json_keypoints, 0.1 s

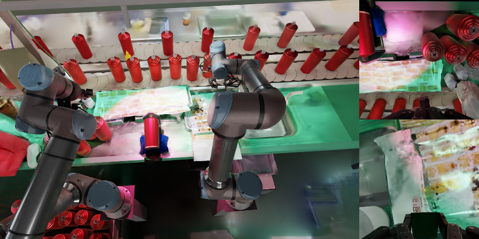R 586 -306 140, -9 -22 -97, 14 96 -23, 45. L 372 373 410, 47 1 -88, 0 100 2, 0. Camera -171 -8 1072, 52 -2 -86, -6 -100 -1
{"right": {"points": [597.0, -279.4, 256.2, 581.5, -337.4, 147.4, 590.5, -275.0, 132.2]}, "left": {"points": [315.8, 371.2, 515.4, 372.5, 383.0, 409.8, 372.4, 362.6, 409.5]}}

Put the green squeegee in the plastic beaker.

{"right": {"points": [623.6, -401.3, 264.8, 606.9, -426.8, 148.1, 607.1, -402.2, 145.3]}, "left": {"points": [315.8, 371.2, 515.4, 372.5, 382.8, 409.8, 372.4, 362.8, 409.5]}}
